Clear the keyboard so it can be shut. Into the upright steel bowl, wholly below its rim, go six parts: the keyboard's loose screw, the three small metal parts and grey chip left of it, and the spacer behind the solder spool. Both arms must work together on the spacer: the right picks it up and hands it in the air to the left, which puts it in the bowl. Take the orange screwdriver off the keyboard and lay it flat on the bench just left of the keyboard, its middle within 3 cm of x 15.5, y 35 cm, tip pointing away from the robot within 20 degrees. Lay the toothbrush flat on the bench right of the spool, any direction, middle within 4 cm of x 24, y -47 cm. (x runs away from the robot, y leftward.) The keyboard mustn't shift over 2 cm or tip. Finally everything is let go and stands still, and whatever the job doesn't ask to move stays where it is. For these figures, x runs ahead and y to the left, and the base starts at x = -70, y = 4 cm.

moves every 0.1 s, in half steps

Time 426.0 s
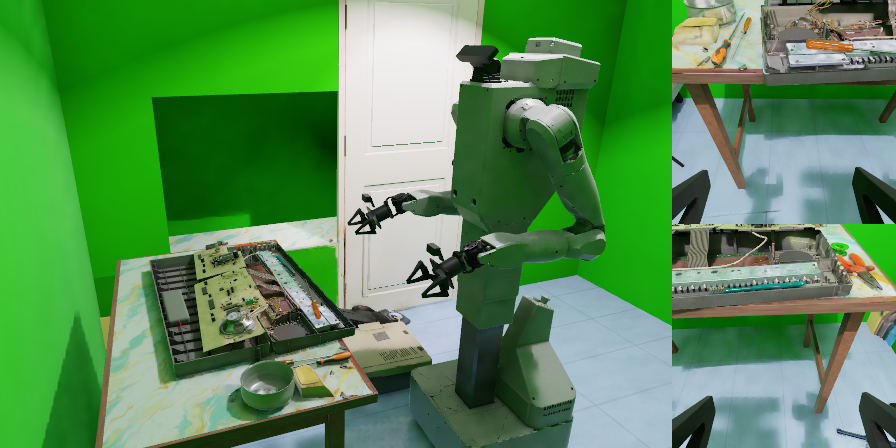C520 R515670701411538474472499596089e668658742 L557673581413539469467500594089e705657639 E500547

B505500503 E499500
R499498496 B510499501
R499498496 B515499501
R499498496 B518499501
B519498501
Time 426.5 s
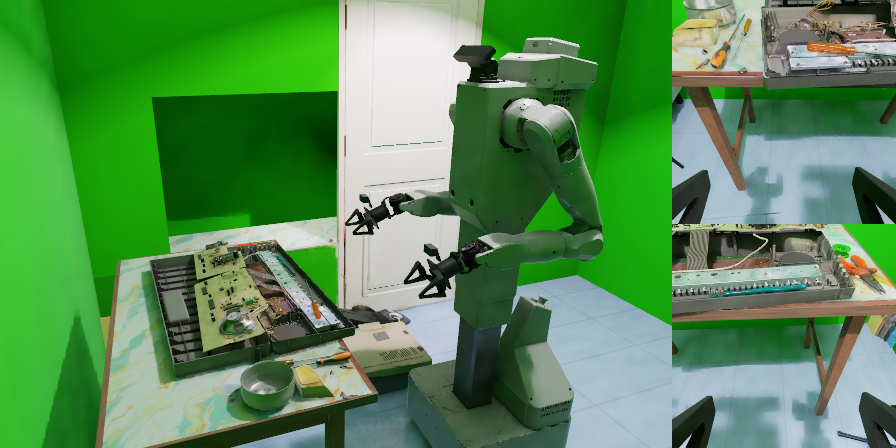C520 R512670700411538474471499596089e665658741 L555673580413539469466500594089e703657638 E500547

B520498501
B520498501
B520498501
B520498501
B519498501
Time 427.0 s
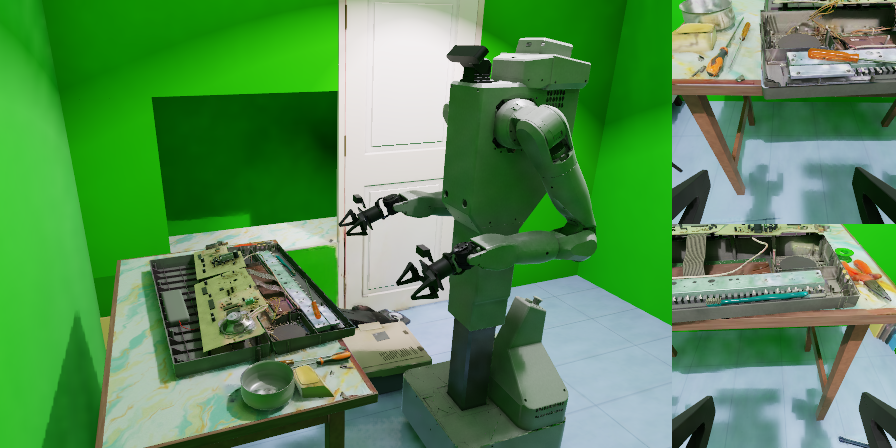C520 R506670698411538474471499596089e659658740 L549673578413539469466500594089e697657636 E500547

B519498501
B519498501
B520498501
B520498501
B520498501
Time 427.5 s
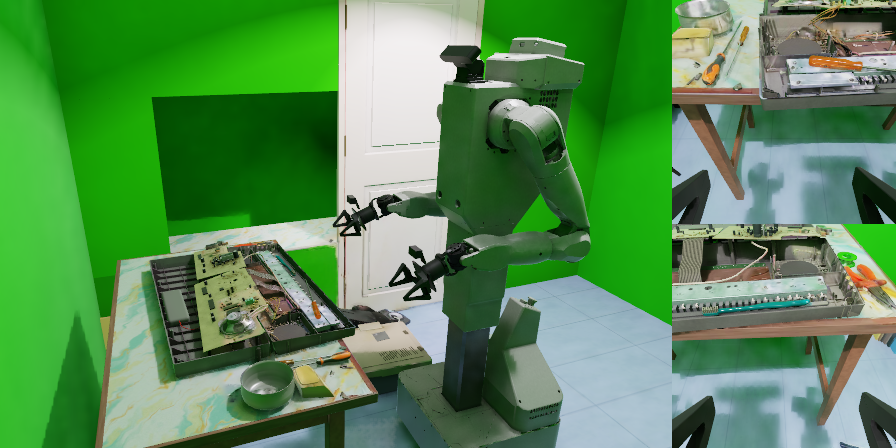C520 R500670696411538474471499596089e653658738 L543673576413539469466500594089e691657635 E500547

B520498501
B520498501
B520497501
B520497501
B519497501
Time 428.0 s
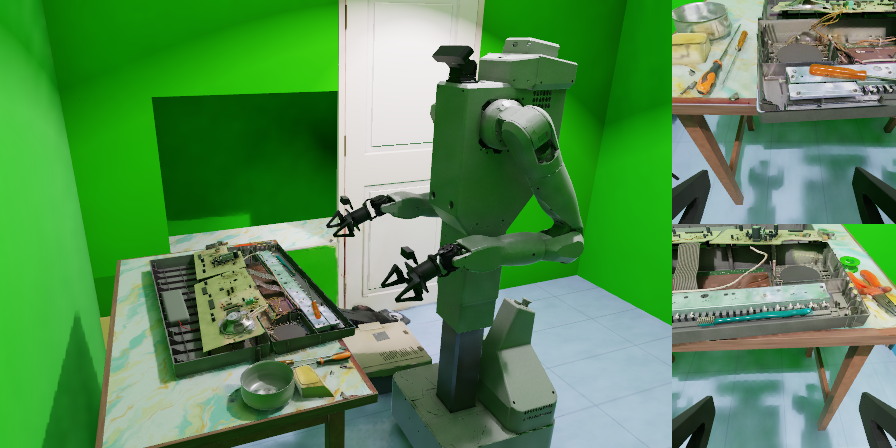C520 R493670694411538473471499596089e646658736 L536673574413539469466500594089e684657633 E500547

B519498501
B519498501
B519498501
B520498501
B520498501
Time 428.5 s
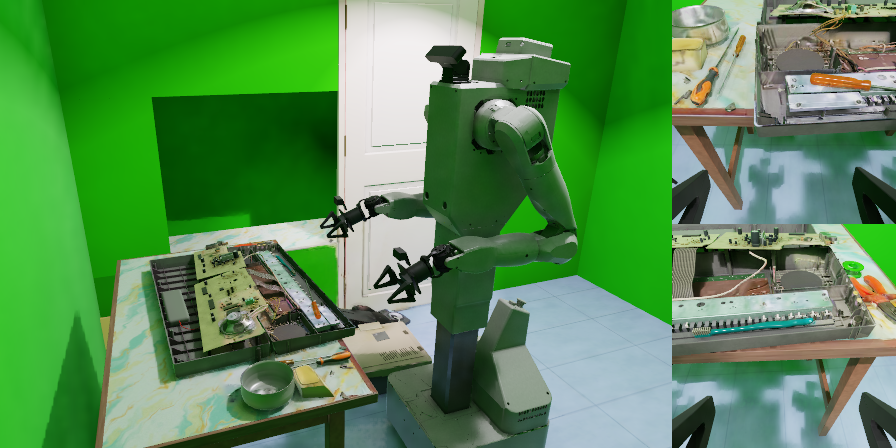C520 R487670692411538473471499596089e640658735 L530673573413539468466500594089e678657632 E500547

B520498501
B520498501
B520498501
B520498501
B520498501
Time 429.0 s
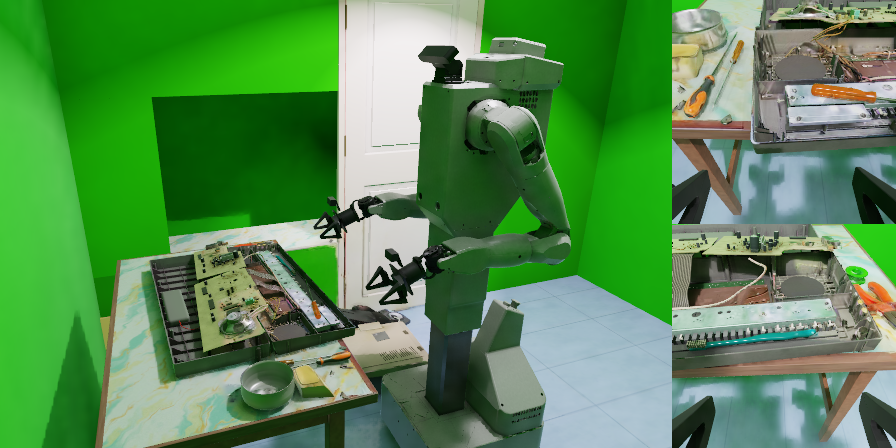C520 R481670690412538473470499596089e634658733 L524673571413539468466500594089e672657630 E500547

B519498501
B519498501
B519497501
B519497501
B520497501
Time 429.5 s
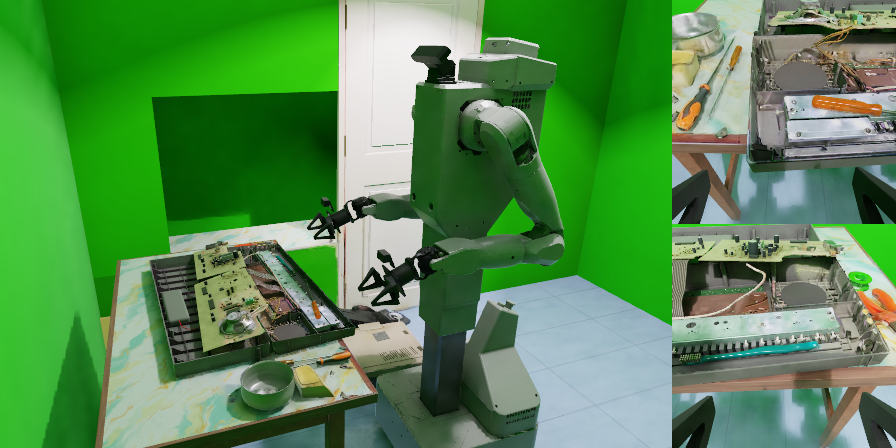C520 R475670688412538473470499595089e628658732 L519673569413539468465500594089e667657629 E500547

B520498501
B520498501
B520498501
B520498501
B520498501
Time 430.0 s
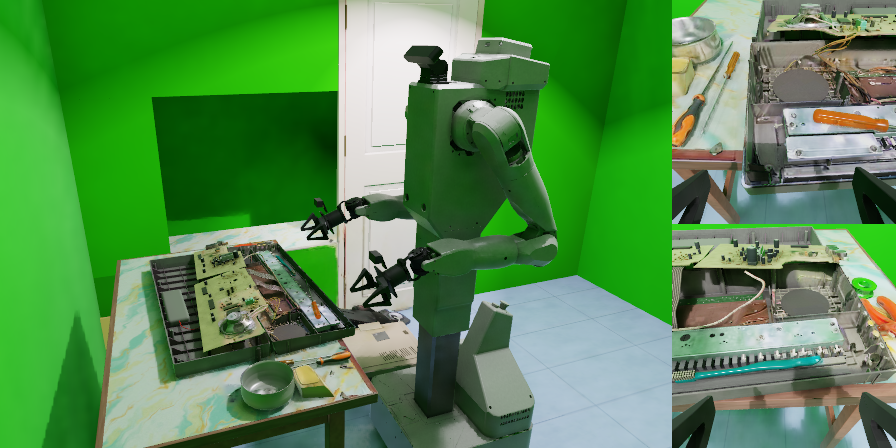C520 R469670686412538473470499595089e622658730 L513673567414539468465500594089e661657627 E500547

B520498501
B519498501
B519498501
B519498501
B520498501
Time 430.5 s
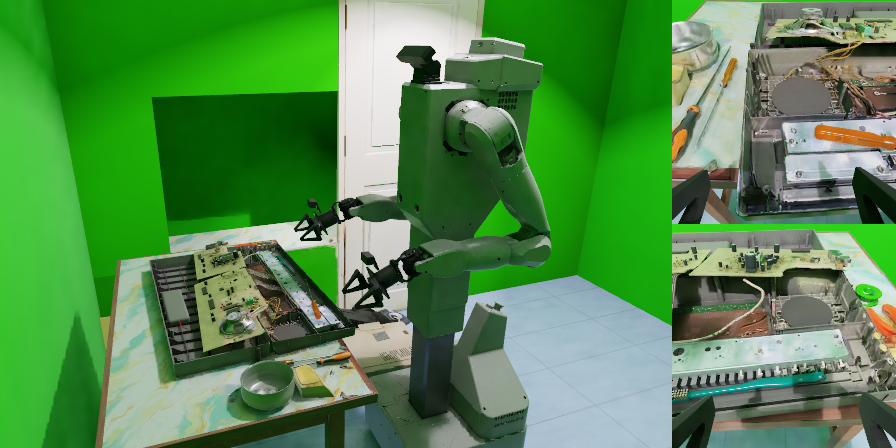C520 R463670685412538472470499595089e616658728 L507673565414539468465500594089e655657625 E500547

B520498501
B520497501
B520497501
B520497501
B519498501
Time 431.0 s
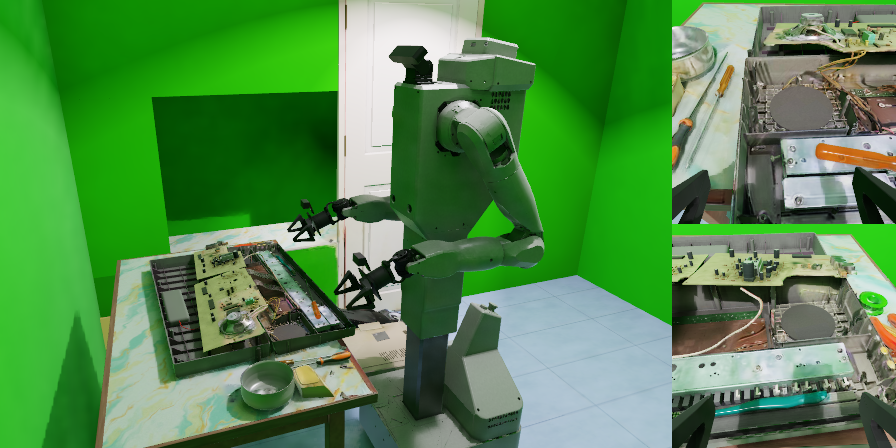C520 R456670682412538472470499595089e609658726 L501673563414539468465500594089e648657624 E500547

B519498501
B519498501
B520498501
B520498501
B520498501
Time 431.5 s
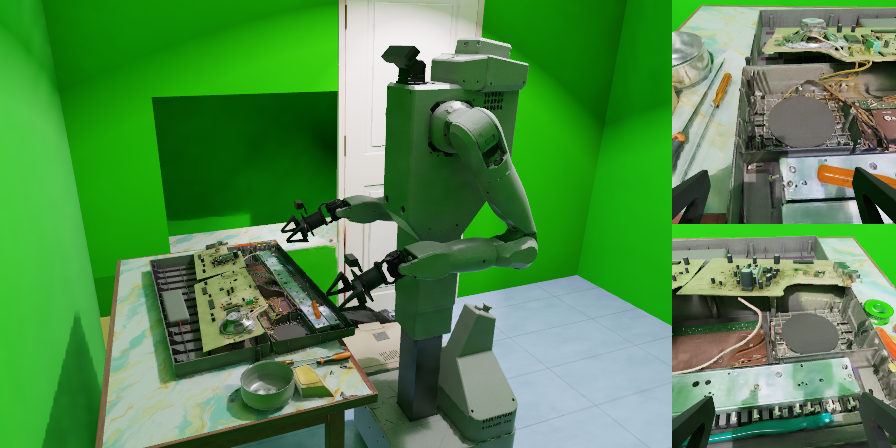C520 R450670680412538472469499595089e603658725 L495673561414539467465500594089e642657622 E500547

B520498501
B520498501
B520498501
B519498501
B519498501
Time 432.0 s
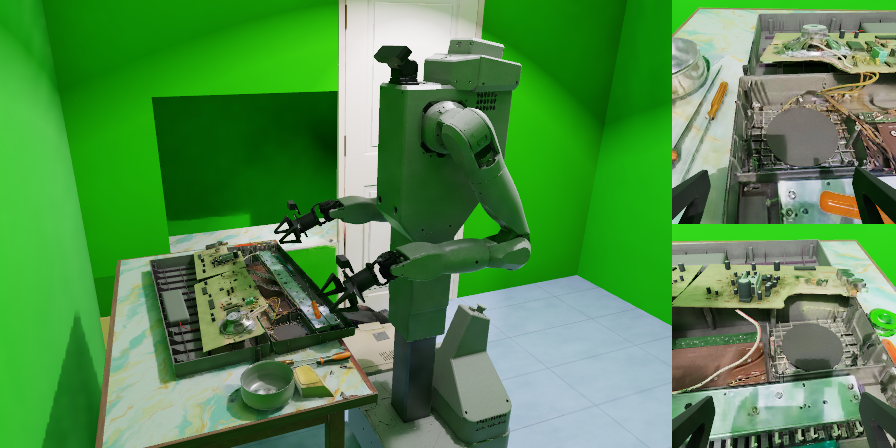C520 R445670679412538472469499595089e597658723 L490673560414539467464500593089e637657621 E500547

B519497501
B519497501
B520497501
B520498501
B520498501
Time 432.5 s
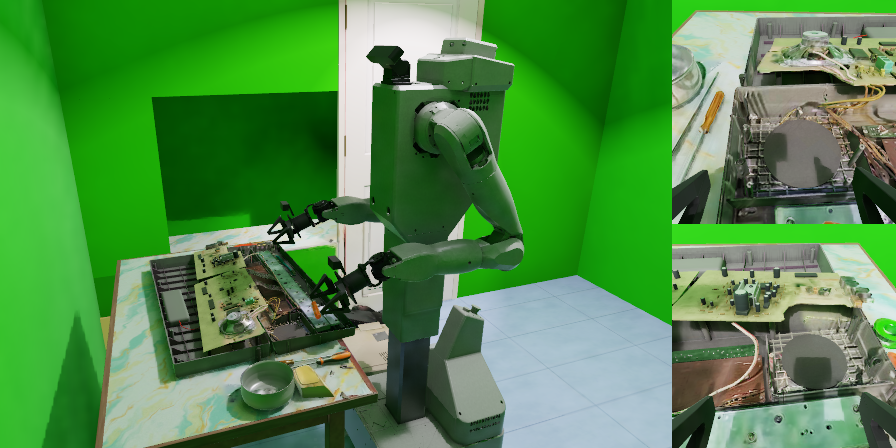C520 R438670676412538472469499595089e590658721 L483673558414539467464500593089e630657619 E500547

B520498500
B520498500
B520498501
B520498501
B519498501
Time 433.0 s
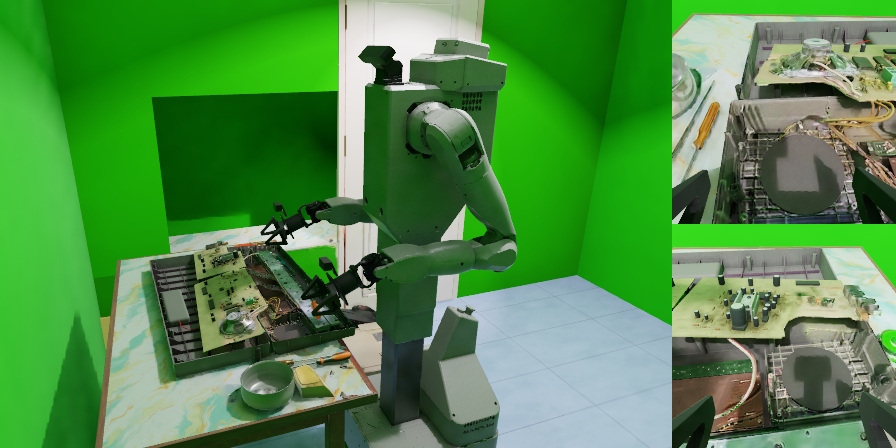C520 R432670674412538472469499595089e584658720 L477673556414539467464500593089e624657617 E500547

B519498501
B519498501
B519498501
B520498501
B520497501
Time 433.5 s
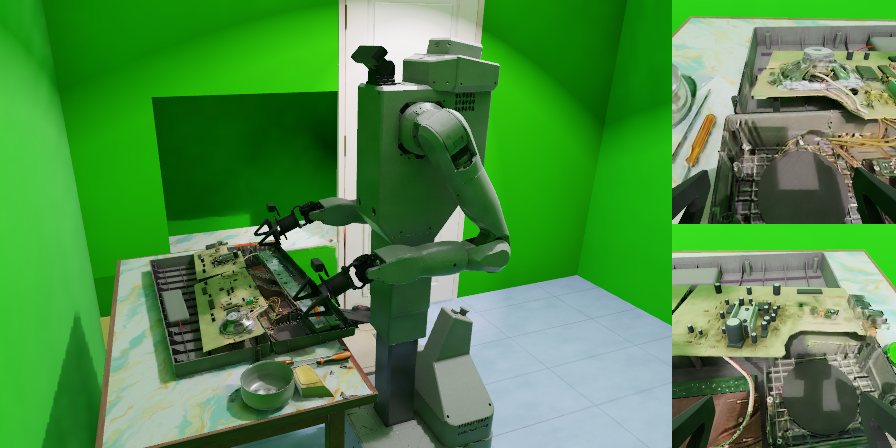C520 R426670672412538472469499595089e578658718 L472673554414539467464500593089e618657616 E500547

B520497501
B520497501
B520498501
B520498501
B515498501
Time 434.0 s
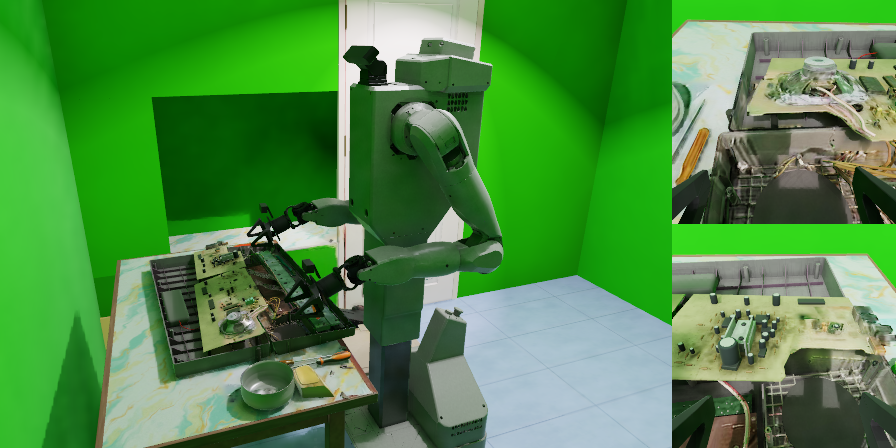C520 R420670671412538471469499595089e572658716 L466673552414539467464500593089e612657614 E500547

B510499500
B505499500
hold
hold
hold
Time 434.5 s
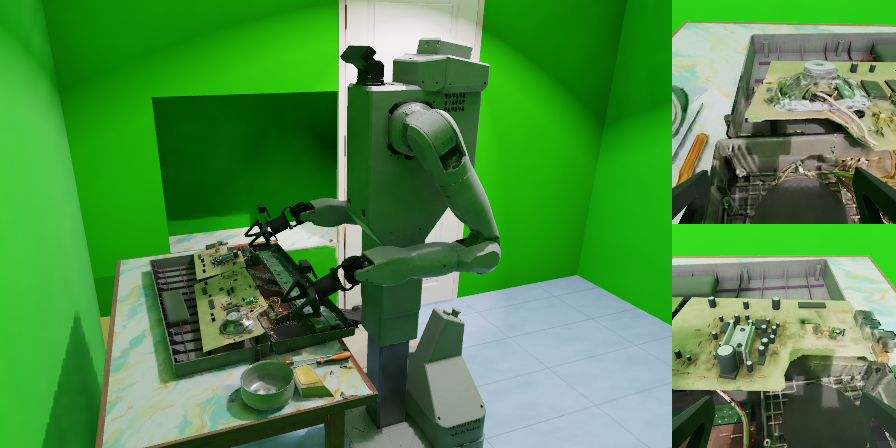C520 R418670670412538471469499595089e570658716 L464673551414539467464500593089e610657613 E500547

L501492498503498492460
L499484496507496488460
L498466495511494483460
L495454490513492477473e453522483
L493450491513492477488e444524479
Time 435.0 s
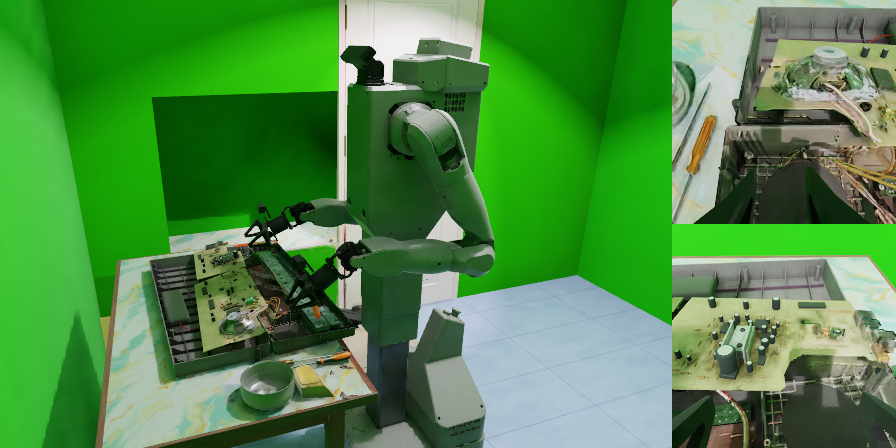C520 R418670670412538471469499595089e570658716 L465670551424556467460499591029e605659611 E500547

L490452492510494478500
L492460493509494482500
L498466495508498477500e515482239
L507468488508496471500e500470227
L506464489511496466500e480460222
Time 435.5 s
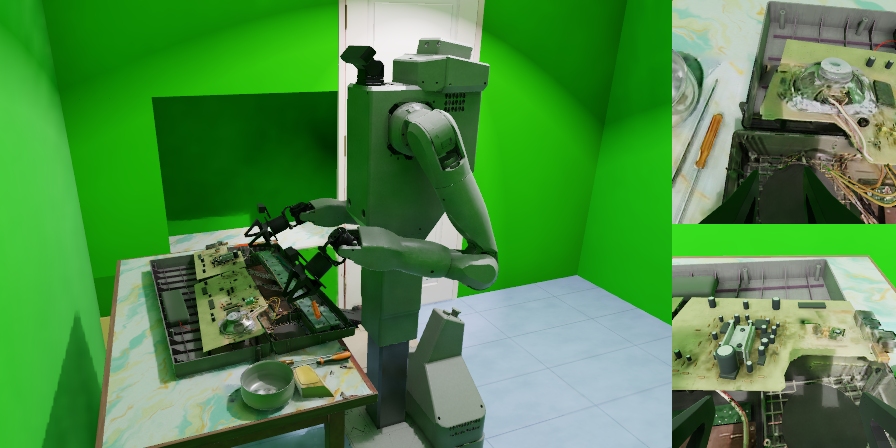C520 R418670670412538471469499595089e570658716 L464664549430563467454496589028e603661593 E500547

L505458493511496464500e467444264
L510460489511498464500e468426307
L510466489509498465500e474418361
R500492500 L509472486506500472500e479418405
R501492498 L504480489501500479500e488428457
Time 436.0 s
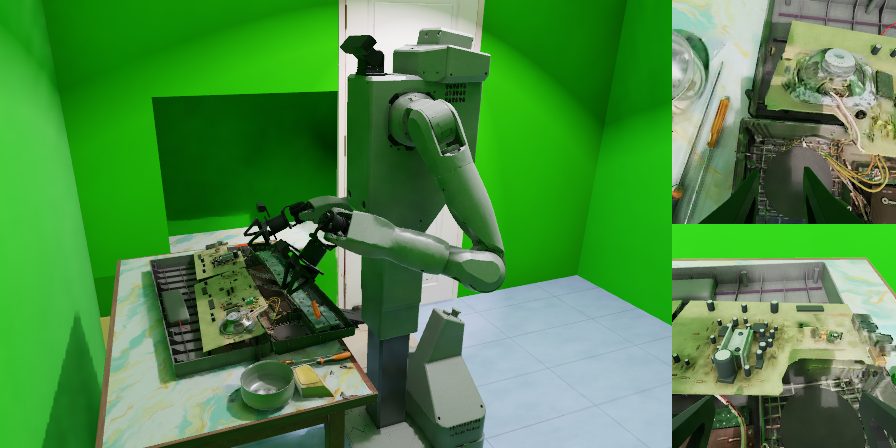C520 R418669670412537472469499595089e570650716 L464658548443577471452497588028e599649565 E500547

L502476490501498485500
R503506499 L502480501505498491500
R500504500 L500480500504496489500
R500504500 L502480501505498491500
R502506501 L501482503504498489500
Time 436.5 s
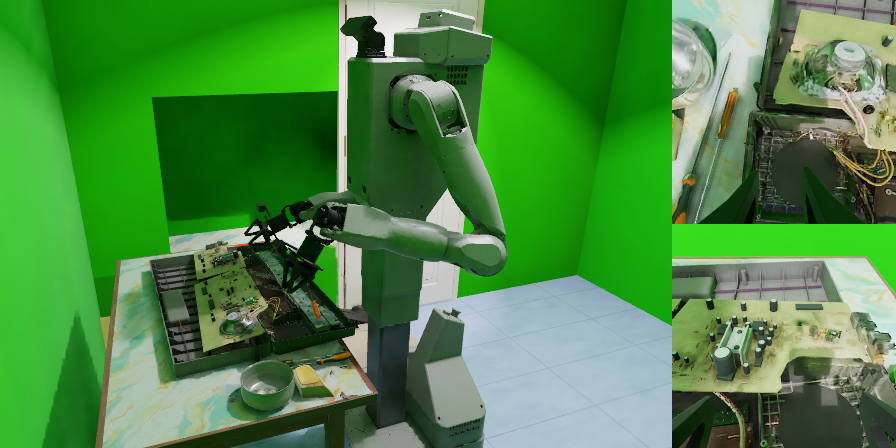C520 R418669671412538472469499595089e570639716 L465656547449581472451499587028e598638565 E500547

R501504498 L503480499505498491500
R501504498 L500480500504496489500
L504480499505498491500
R500506500 L501482503504496489500
R502508501 L507480498502500488500
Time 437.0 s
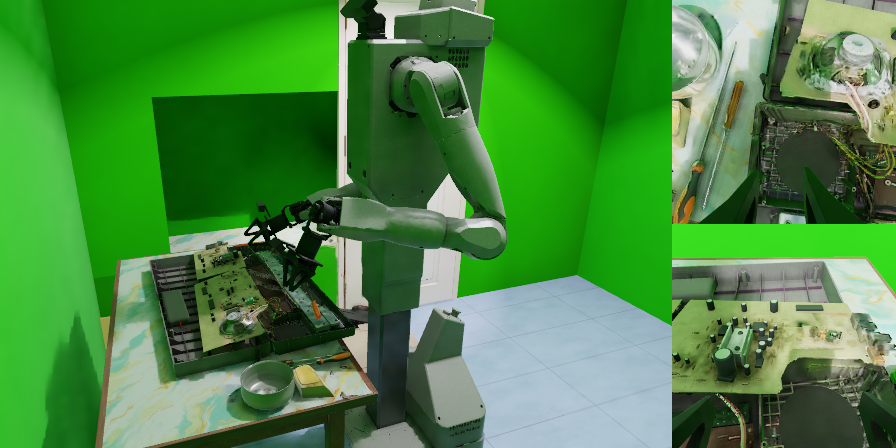C520 R418669671412538472469499595089e568626715 L466655546456586474449499586028e597625565 E500547

R502506501 L511478500502506488500
R500504500 L524480494493520495500
R500506500 L533482480483530505500
R500510500 L548498473478536507500e572382343
R502514501 L562514482478542507500e572364333
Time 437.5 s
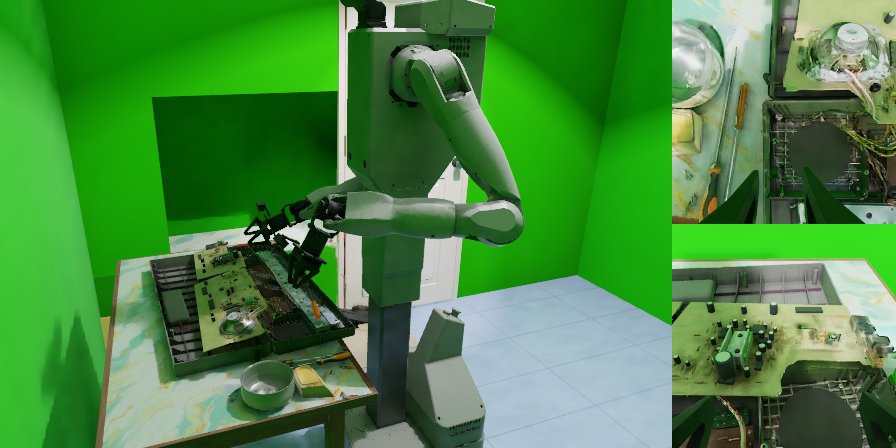C520 R418669671412538472469499595089e567620714 L470653546453585477461504592028e603610551 E500547

R502512501 L564518489478550509500e567346329
R500504500 L571518481473556509500e561328327
L580524480471562509500e554318330
L587530483471566509500e546312340
L595538484479568494500e530316349
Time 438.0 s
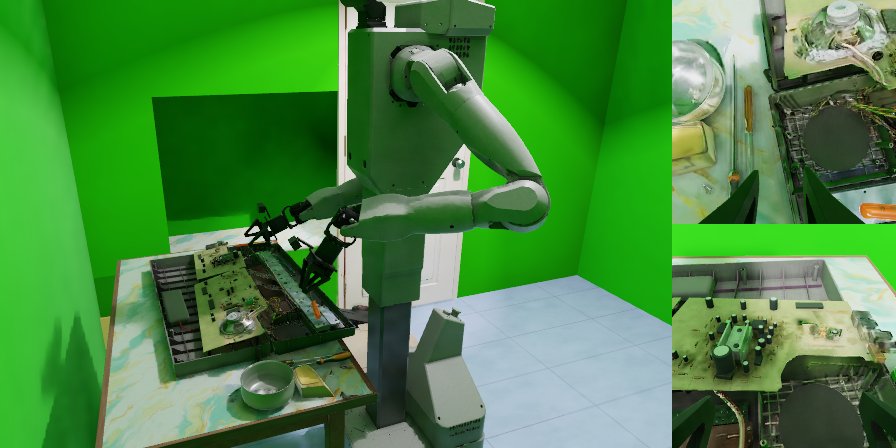C520 R418670671412538472469499595089e567620714 L477655544445580479480512597028e611592532 E500547

L605546485485570482500e512322357
L609550482490568469500e495332368
L612554479493566461500e479346382
L611558475495562456500e470364397
L607558469494558451500e463386414
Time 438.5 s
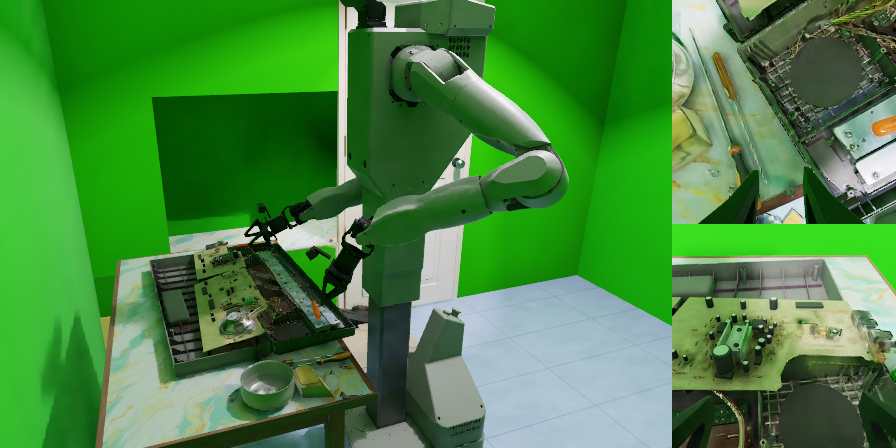C520 R418670671412538472469499595089e567620714 L492665545453588495517514598028e611573516 E500547

L593556466494552451500e458418435
L564544460494542457500e456452456
L526538463495532468500
L505536476497528473500
L495524492499516485500
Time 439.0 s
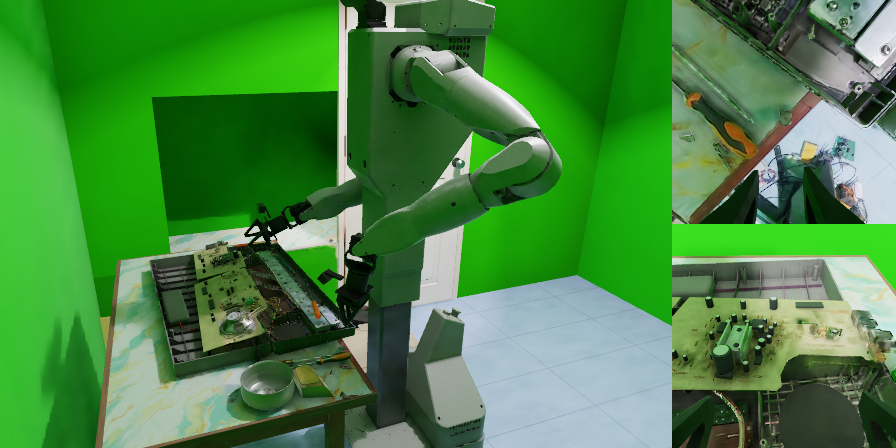C520 R418670671412538472469499595089e567620714 L506677540483598504549505587028e603566508 E500547

L488522498500510489500
L488524498499508491500
L489526500499508491500
L487516500499506496500e475510497
L487510500e481502495
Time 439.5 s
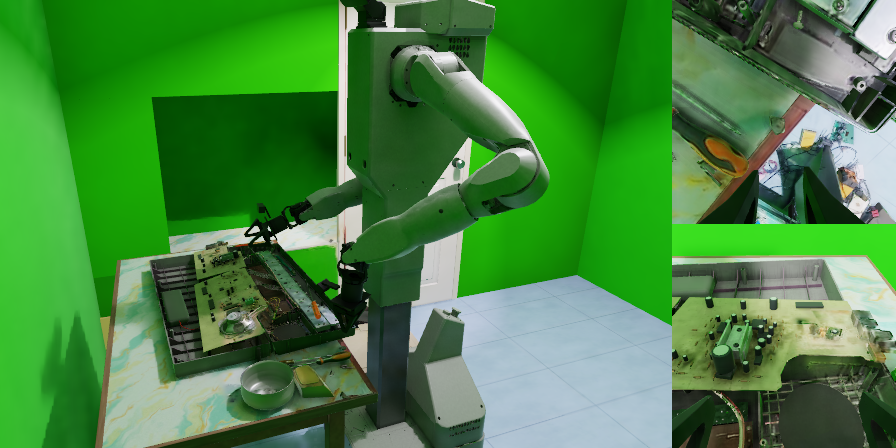C520 R418670671412538472469499595089e567620714 L506683541491600505556501583028e598571509 E500547

L487506495
L486508493
L494512498
L496514505
L498512506
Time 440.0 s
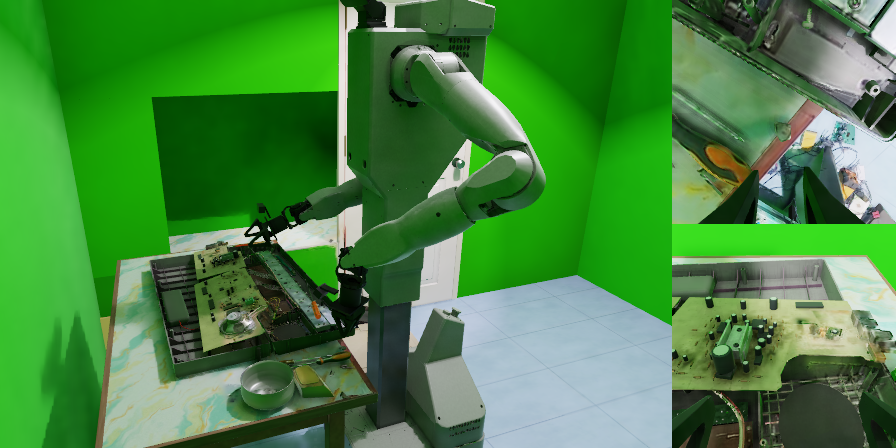C520 R418670671412538472469499595089e567620714 L505686540491600504556502583028e596573509 E500547

L495504502
L495498502e491494495
L496498501e492492493
L494496498
L493494495
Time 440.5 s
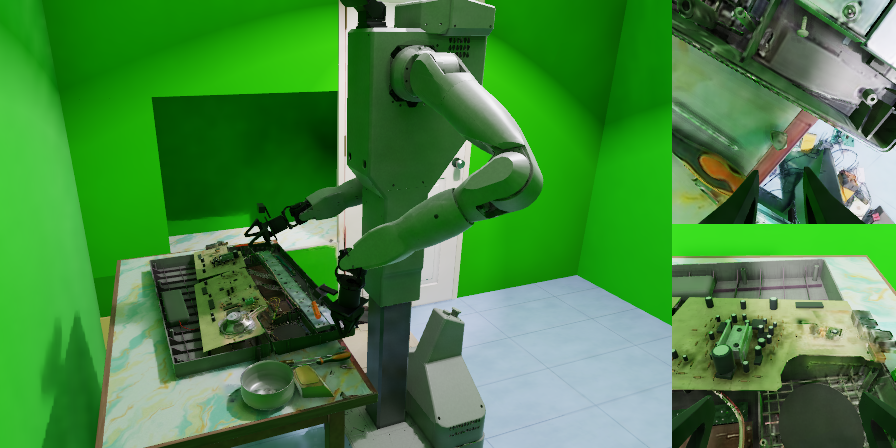C520 R418670671412538472469499595089e567620714 L504687541491599505556501583028e595573509 E500547

hold
L504500501
hold
hold
hold
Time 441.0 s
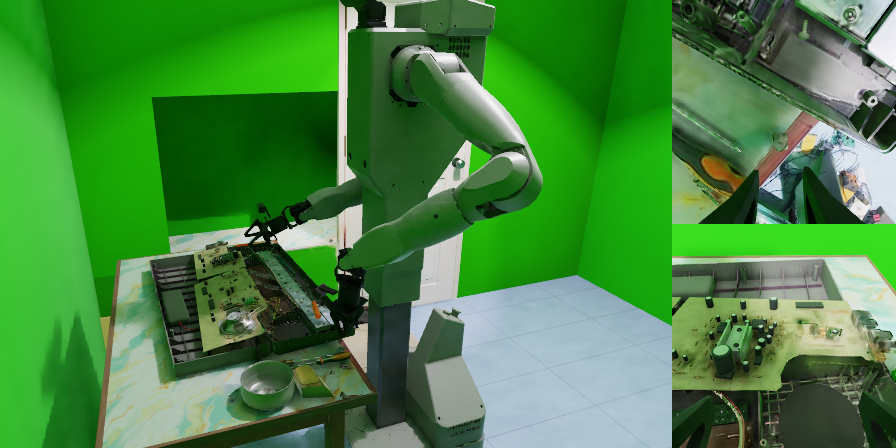C520 R418670671412538472469499595089e567620714 L504687541490599505556501583028e595573509 E500547

hold
L500512500499498502500
L500522500
L502526501500496500500
L501524509
L498520510
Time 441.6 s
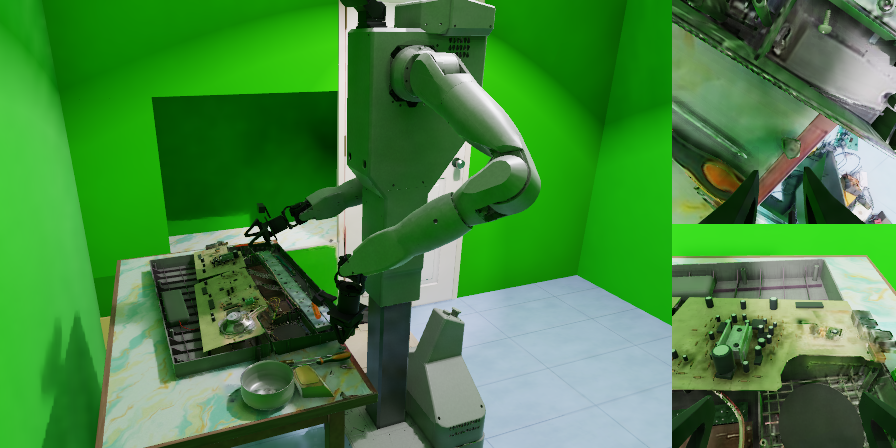C520 R418670671412538472469499595089e567620714 L503691539489599503554503584028e594575510 E500547

L500516506
L499514504500498500500e489502500
L499514504e488502498
L493508502
L489500496
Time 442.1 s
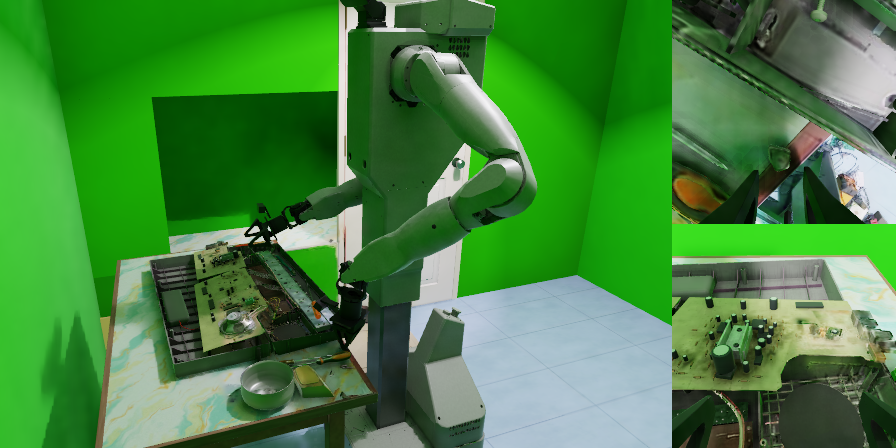C520 R418670671412538472469499595089e567620714 L505696540491599504553502585028e593577511 E500547

L493498502
L497498503
L499498504
L497498503
L499498504
L499498504
hold
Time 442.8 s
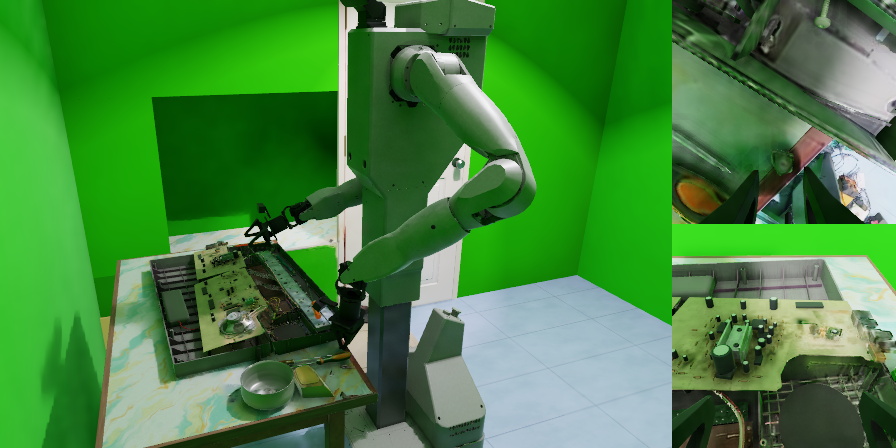C520 R418670671412538472469499595089e567620714 L504696540490599504553502585028e593577511 E500547

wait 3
L499502502
L496508505
L495512507
L495510509
L498504506
hold
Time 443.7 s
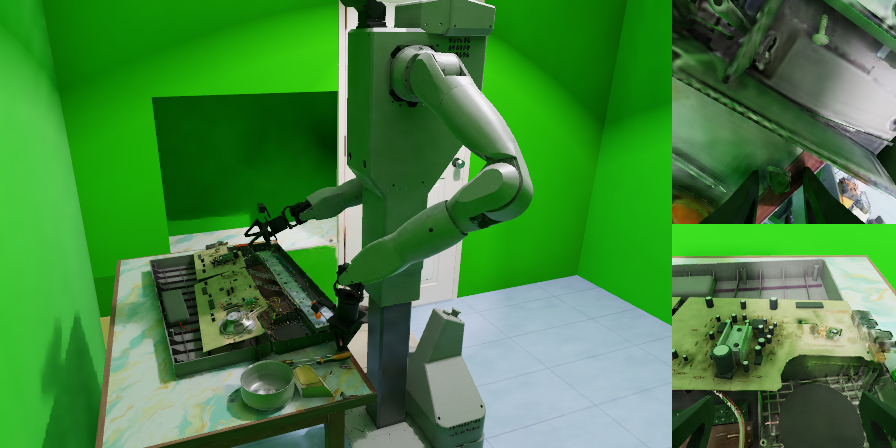C520 R418670671412538472469499595089e567620714 L503698542490599504553502585028e592580512 E500547

hold
hold
L501500498501500498495
L501498498501500498495
L499498497500500500492
L500498500500500500492
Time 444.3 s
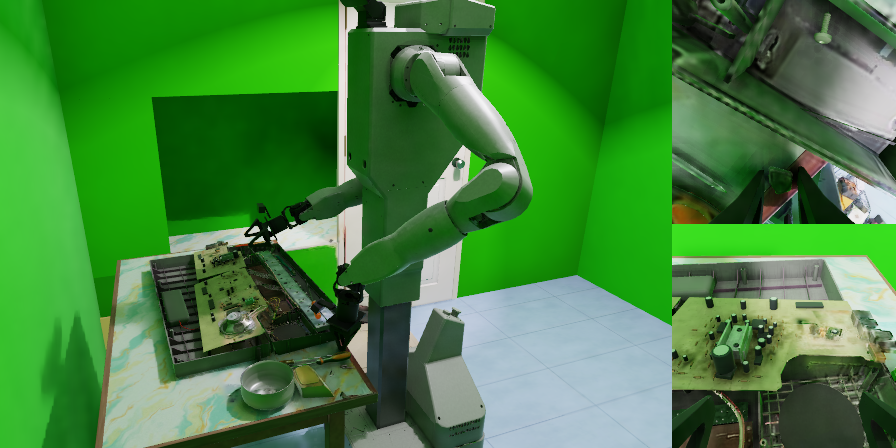C520 R418670671412538472469499595089e567620714 L503698541490599504553502585021e592580512 E500547

L502498501500500500492
L502498501500500500493
L500498500500500500494
L499496502500500500495
L499496502500500500495
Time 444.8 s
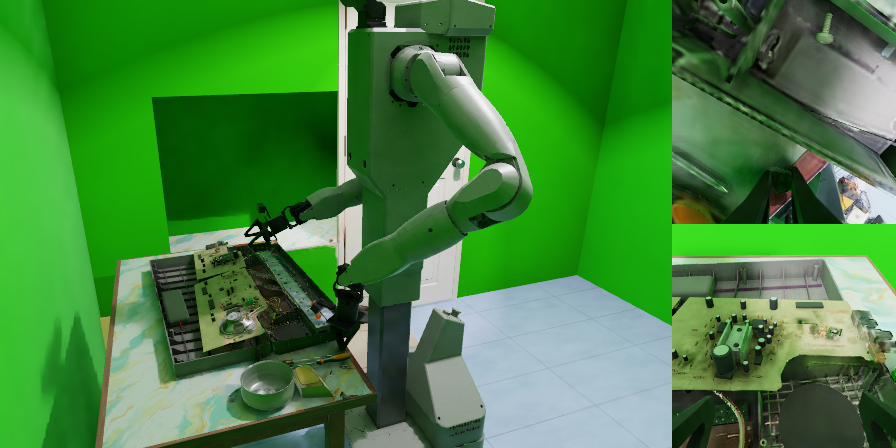C520 R418670671412538472469499595089e567620714 L503698541490599504553502585013e592580512 E500547

L499498502500500500495
L500498500500500500506
hold
hold
hold
L499482497500502500500
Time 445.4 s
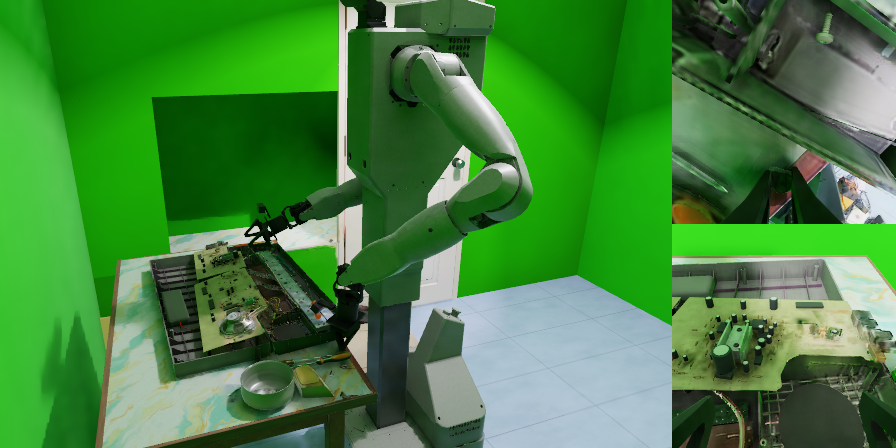C520 R418670671412538472469499595089e567620714 L503698541490599504553502585013e591579511 E500547

L499466496500506500500
L480452473498514499500
L463442444495520496500
L443442424492516499500
L435446423492510504500
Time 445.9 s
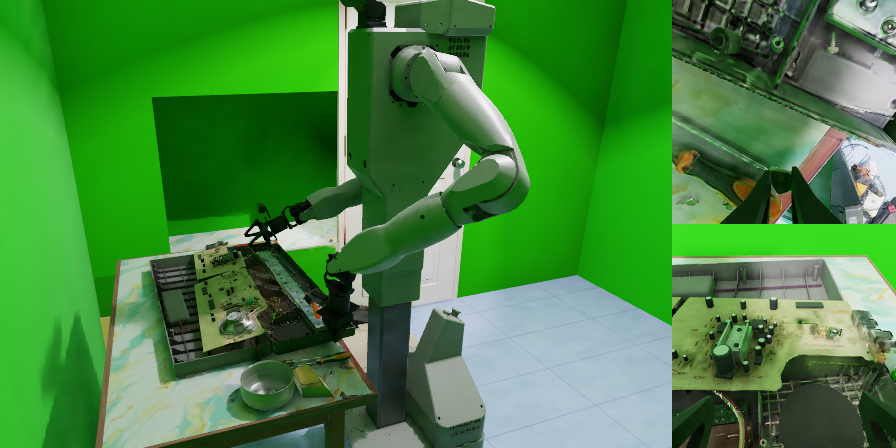C520 R418670671412538472469499595089e567620714 L496688536492600505564501577013e587574507 E500547

L446456433496508501500
L455462443498510499500
L453464442498510499500
L450462439497510501500
L443458434496510501500
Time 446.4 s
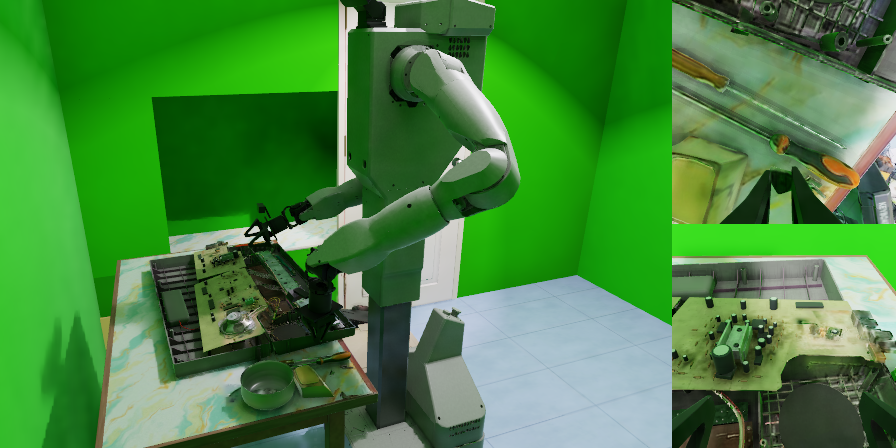C520 R418670671412538472469499595089e567620714 L485681524494600504571501571013e580571504 E500547

L446458438496512501500
L447460442497512501500
L449462443498512499500
L449464441498514499500
L444464443497514501500
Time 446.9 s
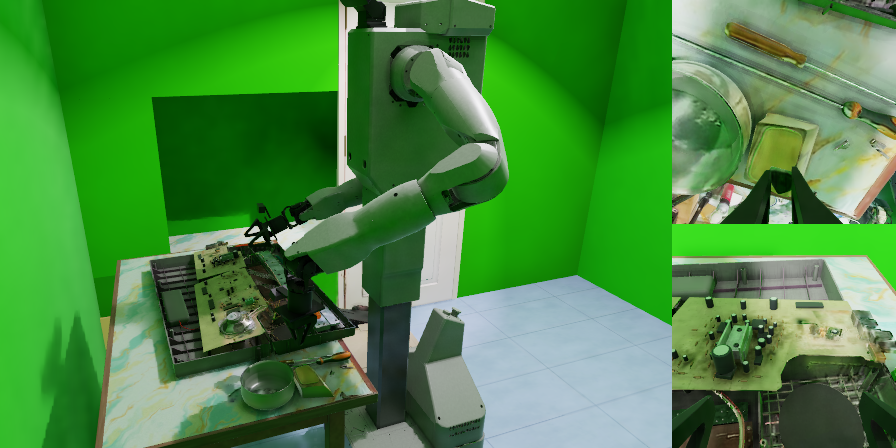C520 R418670671412538472469499595089e567620714 L474673509496600503578501562013e573568502 E500547

L441476446497516501500
L441492446496520499500
L444502450497520497500
L455526466498520499500
L465548474498520499500
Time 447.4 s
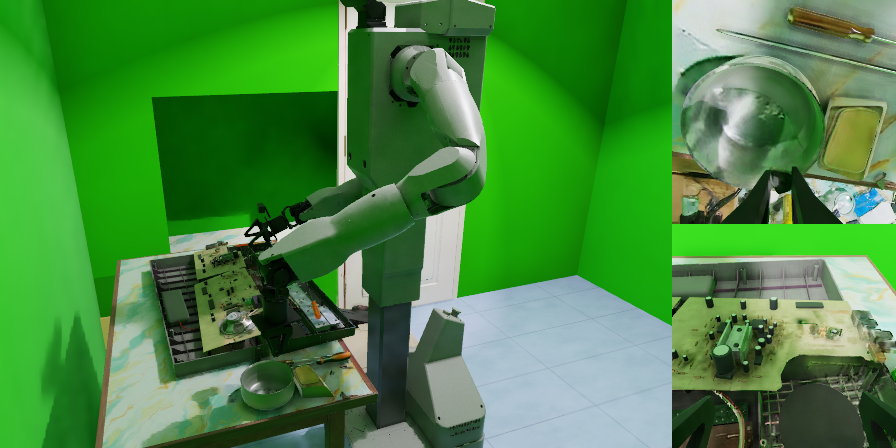C520 R418670671412538472469499595089e567620714 L462674497497600500588502547013e561571504 E500547

L477560481499518497500
L489540494501510498500
L493528502500506500500
L496528501500506500500
L500534494498506499500
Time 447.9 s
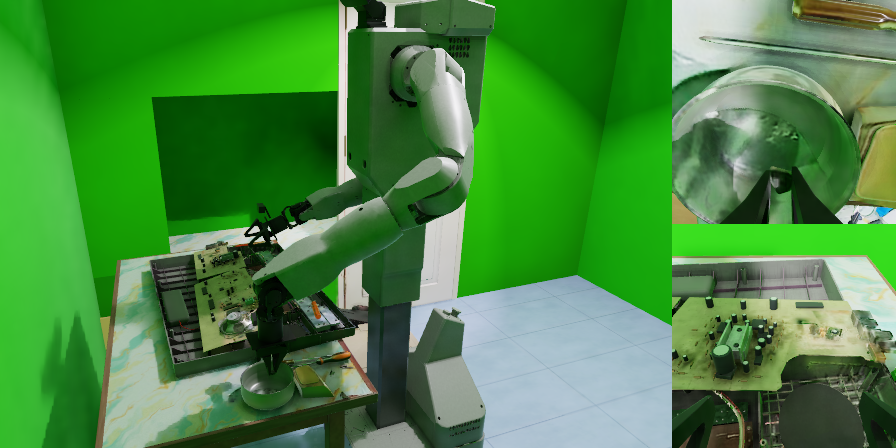C520 R418670671412538472469499595089e567620714 L460685495499600500592501539013e555577507 E500547

L504530495499506497500
L499522504
L496516505
L497514501500504500500
L501514496
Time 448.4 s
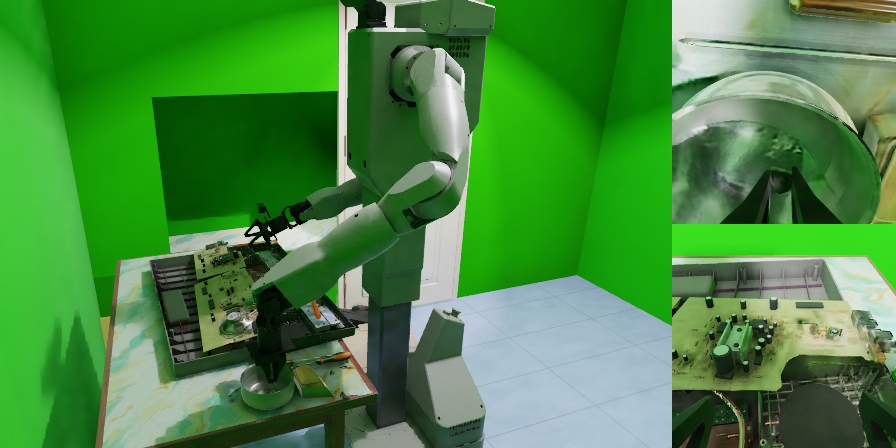C520 R418670671412538472469499595089e567620714 L460690496500600500593501536013e552579509 E500547

L503514497
L501512498500502500500
L500508500
L502504501
hold
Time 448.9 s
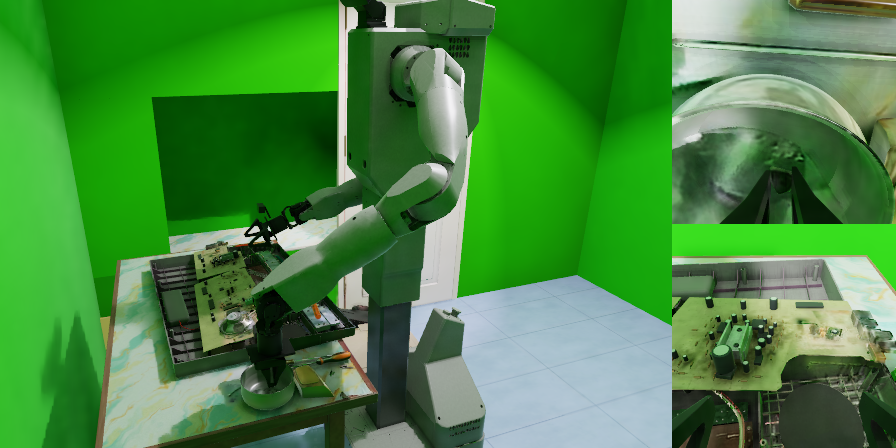C520 R418670671412538472469499595089e567620714 L460692495500600500594500535013e551581510 E500547

hold
L503498497
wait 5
L500498500500500500514
L500498500500500500512
L500498500500500500508
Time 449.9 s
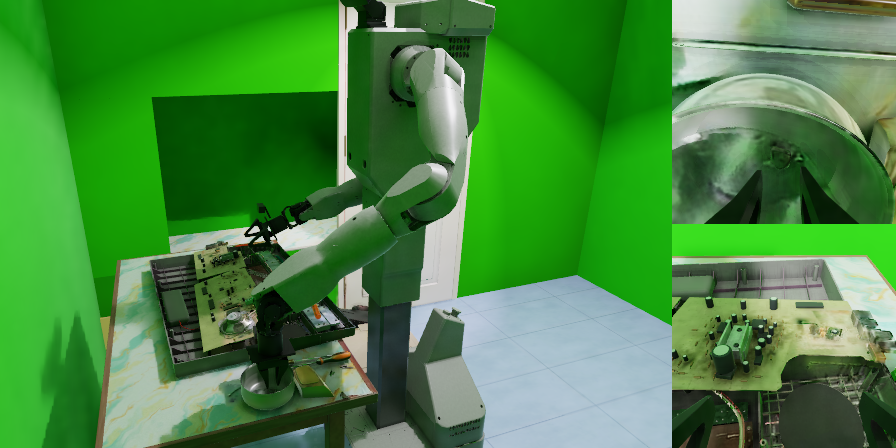C520 R418670671412538472469499595089e567620714 L460693495500600500594500535024e551581510 E500547

hold
hold
hold
L502478501500506500500
L502458501500512500500
L507430509500520500500
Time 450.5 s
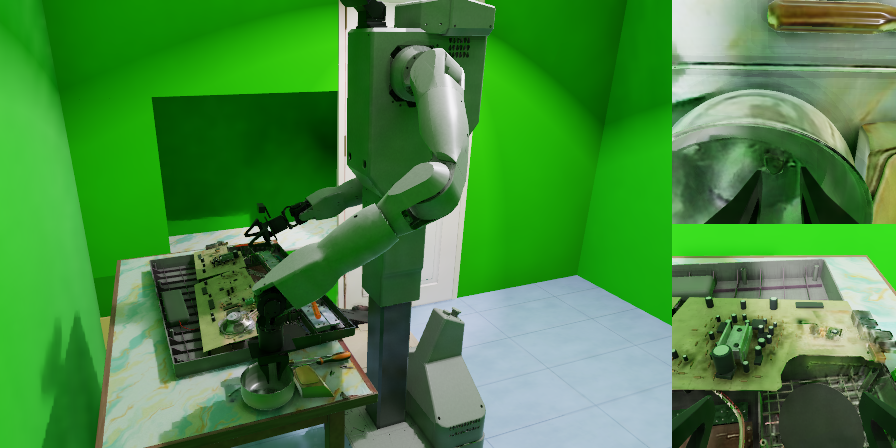C520 R418670671412538472469499595089e567620714 L460691498500600501595500530024e552580510 E500547

L516410497499526502500
L537412505499532502500
L555424512497534501500
L569456525498530499500
L577484533501526498500
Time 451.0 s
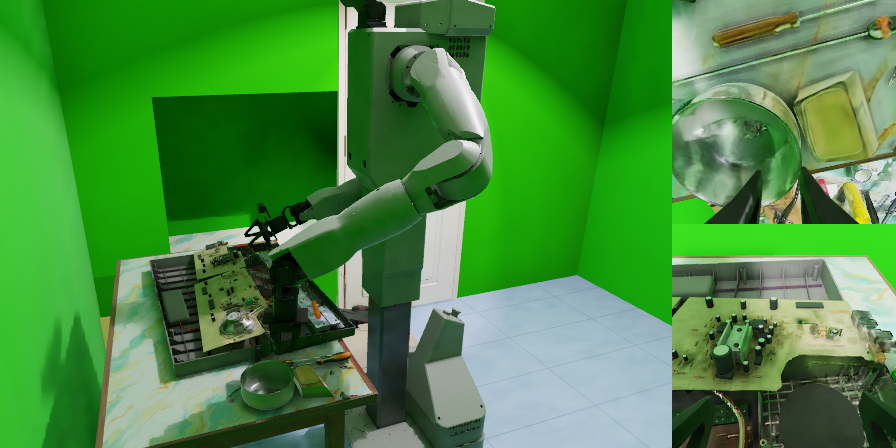C520 R418670671412538472469499595089e567620714 L470674502499600500600501502024e566566501 E500547

L576498532501524498500
L573506533501520498500
L567508533501516498500
L568512529499514497500
L566524530498520499500
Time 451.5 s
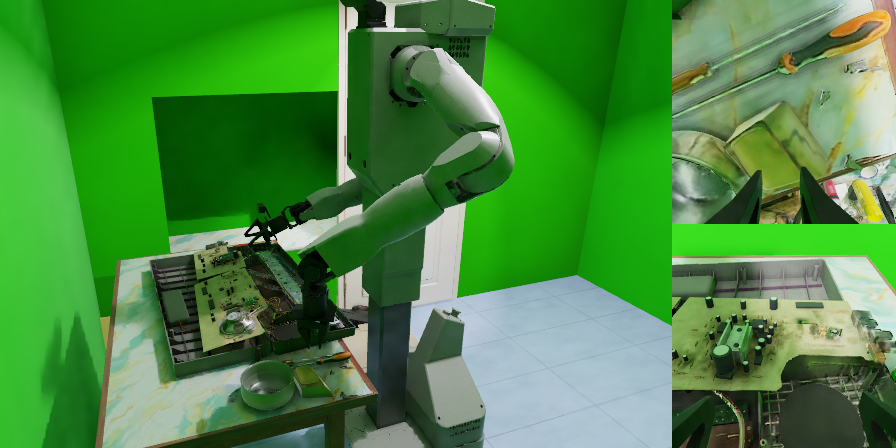C520 R418670671412538472469499595089e567620714 L486677511499600499599501485024e576562499 E500547

L560530528500524500500e533498504
L552530526501522498500e526502505
L534518517501510498500
L518520509501506498500
L502522501502508501500
